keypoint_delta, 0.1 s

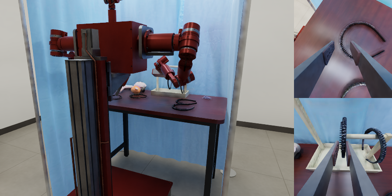R 175 233 1599, 36 41 84, 92 0 -39, 15. L -235 338 1475, -47 88 -5, -11 0 99, 36. Camera 387, 0 25 97, 100 0 0

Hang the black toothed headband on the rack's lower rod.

R542513479514502492487502503 L484529495499499499499499499
